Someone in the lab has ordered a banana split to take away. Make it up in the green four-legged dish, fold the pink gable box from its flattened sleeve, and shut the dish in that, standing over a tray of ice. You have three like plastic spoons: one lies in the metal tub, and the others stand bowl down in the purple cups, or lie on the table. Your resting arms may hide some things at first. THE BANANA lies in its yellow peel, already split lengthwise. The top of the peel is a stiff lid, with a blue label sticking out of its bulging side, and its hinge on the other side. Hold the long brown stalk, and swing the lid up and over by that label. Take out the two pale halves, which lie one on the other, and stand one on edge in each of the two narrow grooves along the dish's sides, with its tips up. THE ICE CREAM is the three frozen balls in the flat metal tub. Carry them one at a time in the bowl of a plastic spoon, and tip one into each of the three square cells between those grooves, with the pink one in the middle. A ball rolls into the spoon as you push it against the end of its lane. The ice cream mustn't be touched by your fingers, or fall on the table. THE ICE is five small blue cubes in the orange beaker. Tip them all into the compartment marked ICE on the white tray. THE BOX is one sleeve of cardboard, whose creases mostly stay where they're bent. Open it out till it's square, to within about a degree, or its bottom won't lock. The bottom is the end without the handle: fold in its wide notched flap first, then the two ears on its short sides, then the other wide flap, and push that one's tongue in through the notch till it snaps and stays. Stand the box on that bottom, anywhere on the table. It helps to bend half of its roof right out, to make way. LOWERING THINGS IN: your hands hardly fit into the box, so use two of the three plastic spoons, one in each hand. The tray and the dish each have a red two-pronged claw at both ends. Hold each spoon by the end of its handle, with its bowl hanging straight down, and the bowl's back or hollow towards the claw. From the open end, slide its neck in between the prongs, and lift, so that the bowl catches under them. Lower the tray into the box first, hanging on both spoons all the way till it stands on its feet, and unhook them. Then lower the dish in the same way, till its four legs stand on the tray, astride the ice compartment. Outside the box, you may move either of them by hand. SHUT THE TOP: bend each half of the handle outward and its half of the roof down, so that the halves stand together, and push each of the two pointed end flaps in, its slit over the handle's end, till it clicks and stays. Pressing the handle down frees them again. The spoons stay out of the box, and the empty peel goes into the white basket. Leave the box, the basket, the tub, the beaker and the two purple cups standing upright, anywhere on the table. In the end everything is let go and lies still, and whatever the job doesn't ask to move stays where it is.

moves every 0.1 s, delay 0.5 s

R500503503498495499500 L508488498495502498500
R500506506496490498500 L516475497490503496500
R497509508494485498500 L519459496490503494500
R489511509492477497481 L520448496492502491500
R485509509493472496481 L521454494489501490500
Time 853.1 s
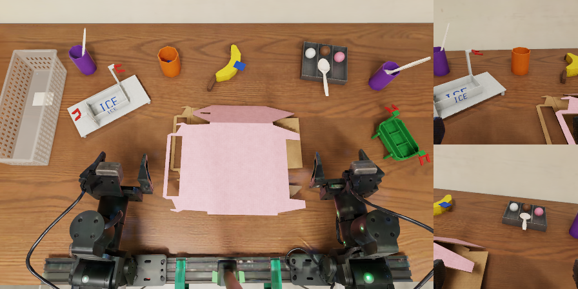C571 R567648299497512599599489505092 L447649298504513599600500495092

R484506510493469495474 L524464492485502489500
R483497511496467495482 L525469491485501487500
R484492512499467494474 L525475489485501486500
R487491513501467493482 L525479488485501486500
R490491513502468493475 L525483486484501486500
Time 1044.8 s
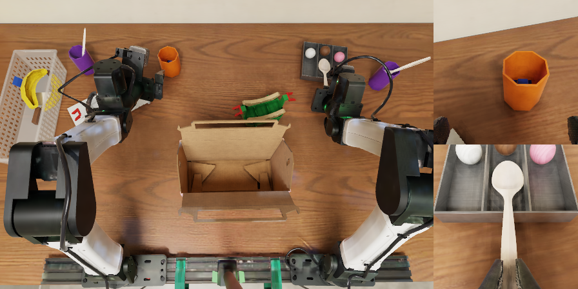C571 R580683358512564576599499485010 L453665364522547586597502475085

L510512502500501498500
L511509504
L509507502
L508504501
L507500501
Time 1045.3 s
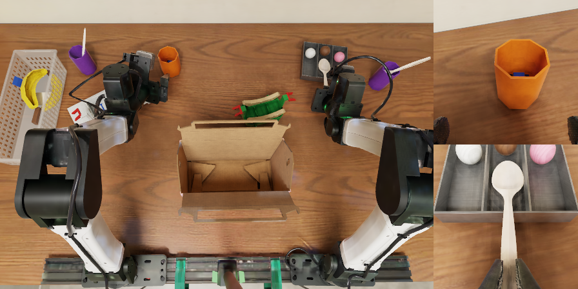C571 R580683358512564576599499485010 L455671365522547585597501474085

L506500501
L506500500
L506501500
L505501500
L503501500
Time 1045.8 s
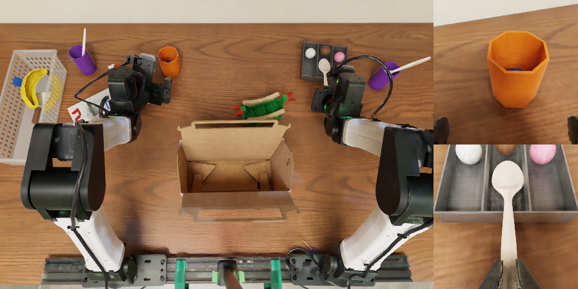C571 R580683358512564576599499485010 L456674366523547585596500474085

hold
hold
hold
L503503508
L507507517
L509510522
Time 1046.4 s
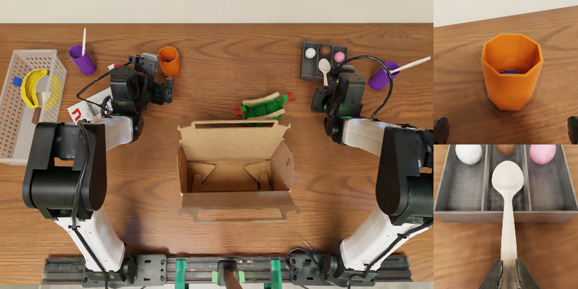C571 R580683358512564576599499485010 L457674366524546585596499473085

L509511523
L504507514
L503508513
L503509512
L504510513
L502509506
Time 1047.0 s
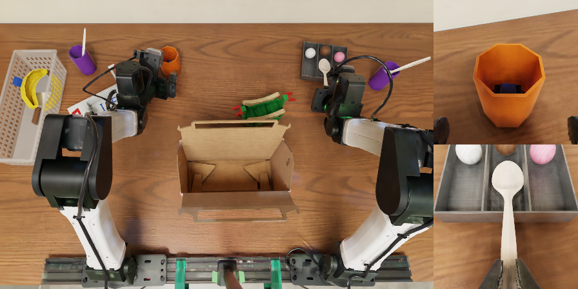C571 R580683358512564576599499485010 L461676373525545586596499472085

L501508505
L501507505
L502508506
L502509506
L502509506
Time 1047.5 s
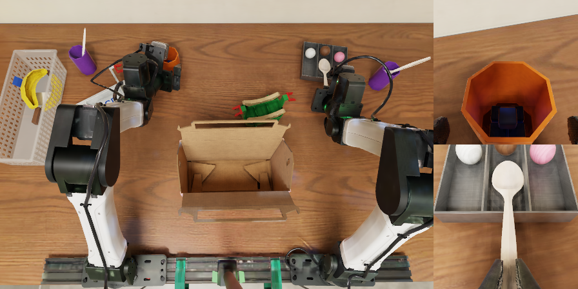C571 R580683358512564576599499485010 L462678379525545586596499473085

L501509505
L501508503
L501506500
L500505499
L500504498
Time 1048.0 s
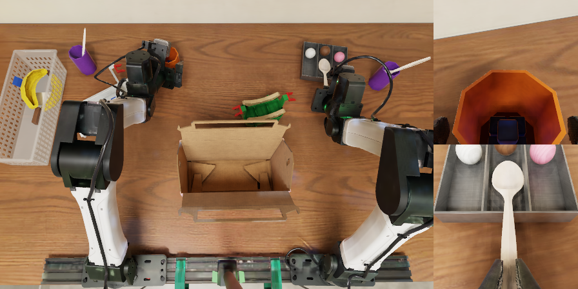C571 R580683358512564576599499485010 L463680382525544586596499473085

L499504498
L499504498
L499503499
L500502499
hold
hold
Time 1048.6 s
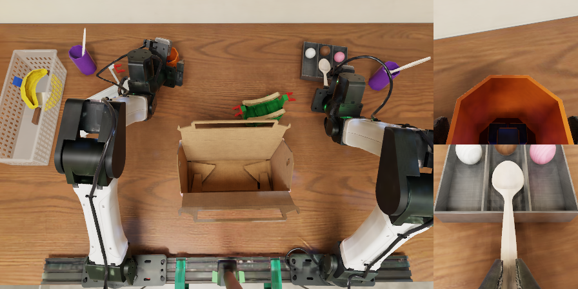C571 R580683358512564576599499485010 L463681383525545586596499473085

L500501500500500501495
L500501500500500500495
L500501500500500500490
L500501500500500500490
L500500500500500500490
L500500500500500500490
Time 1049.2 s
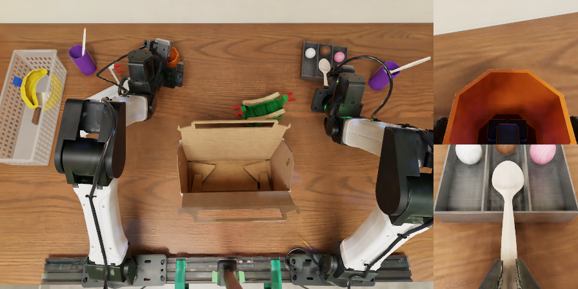C571 R580683358512564576599499485010 L463681383524546585596499473084

L500500500500500500490
L500500500500500500490
L500500500500500500490
L500500500500500500490
L500500500500500500495
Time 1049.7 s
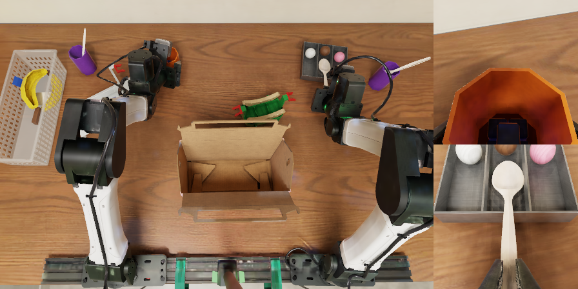C571 R580683358512564576599499485010 L463682383524546585596499473067

L500500500500500500495
L500500500500500500495
L500500500500500500505
hold
hold
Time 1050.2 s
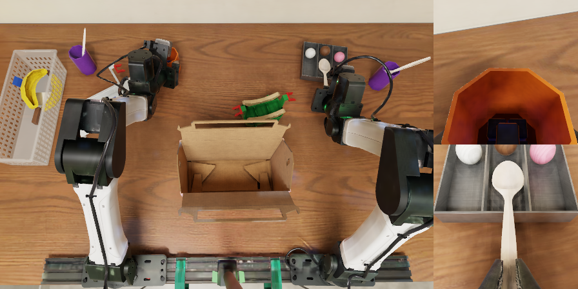C571 R580683358512564576599499485010 L463682383524546585596499473057

L498478499500501501500
L496456497499502502500
L485439491498506506500
L475423489500510510500
L479426498507510507500
L473418500510513509500
L471422491505516511500
L466423485502519513500
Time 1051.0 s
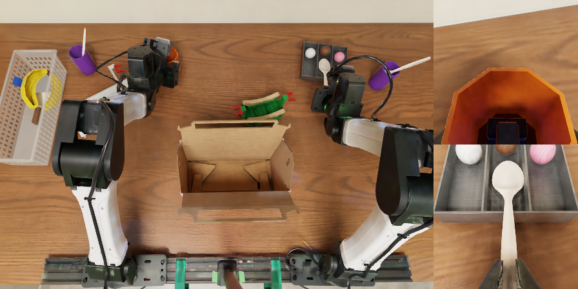C571 R580683358512564576599499485010 L463681381524554581596498473057

L475429495509516510500
L476428495511517510500
L475438486505519512500
L468440482503521514500
L462442486506522515500
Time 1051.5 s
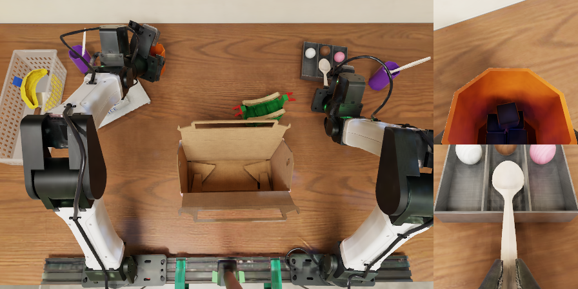C571 R580683358512564576599499485010 L453667375527568569592503461057

L462453486505523515500
L464475485502523515500
L463493485500523515500
L463508484498523515500
L462512484498522515500
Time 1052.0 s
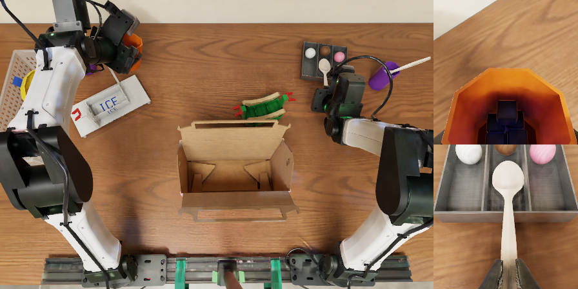C571 R580683358512564576599499485010 L441650368530576558582511443057

L472507491501517512500
L473510491500516512500
L472515487499516512500
L472516487498514510500
L469522485497513510500
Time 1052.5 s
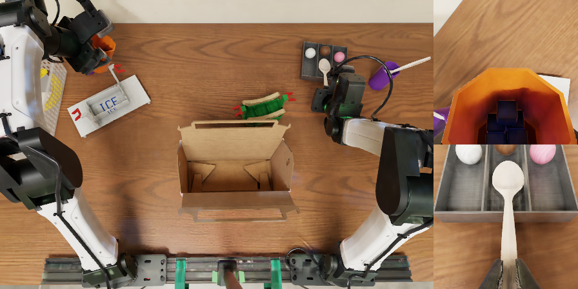C571 R580683358512564576599499485010 L427644360529585544562518424057

L469527484496513510500
L471528484496513510500
L479524486496509507500
L482524487496508505500
L484522488496507504500
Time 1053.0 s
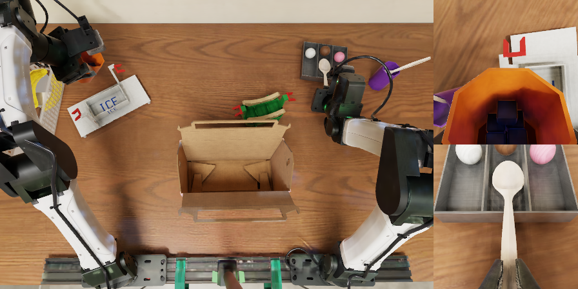C571 R580683358512564576599499485010 L417651356524591535543522413057

L484522488496506504500
L485521489496505503500
L487519489497504502500
L489517490498503502500
L489515490498503501500
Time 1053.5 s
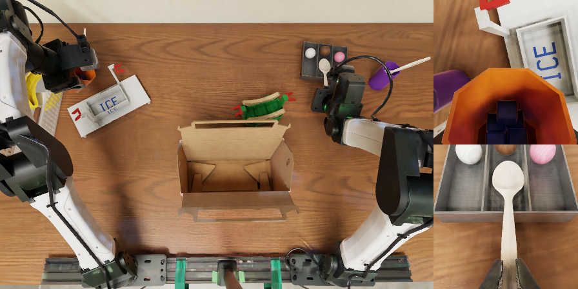C571 R580683358512564576599499485010 L409658352517595528528522407057

L490512490497502501500
L490511491498502501500
L490513491498502501500
L492512491
L493510491
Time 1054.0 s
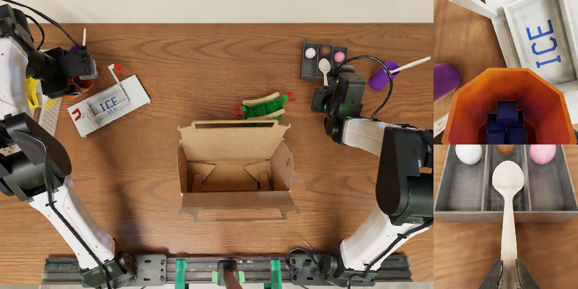C571 R580683358512564576599499485010 L406664350514596524522521405057

L495508492
L496507493
L495506493
L496506494
L496504495
